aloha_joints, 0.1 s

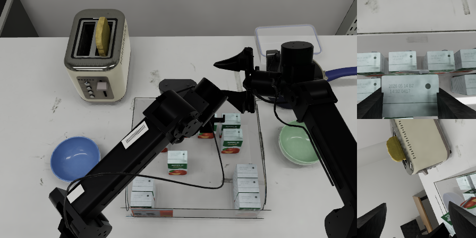R joints 12 111 104 -29 -53 79, 462 -85 246, 37 88 -31, -37 -17 -91, 74. L joints -47 123 138 -77 -24 -37, 388 -6 188, 54 -4 -84, -4 -100 2, 50. Camera -24 6 898, 50 1 -87, 0 -100 -1
[-0.822, 2.147, 2.411, -1.344, -0.412, -0.649, 0.57, 0.207, 1.934, 1.821, -0.503, -0.933, 1.378, 0.84]

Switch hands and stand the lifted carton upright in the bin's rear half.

[-0.803, 2.264, 2.621, -1.532, -0.381, -0.672, 0.44, 0.228, 1.967, 1.897, -0.612, -0.823, 1.343, 0.85]
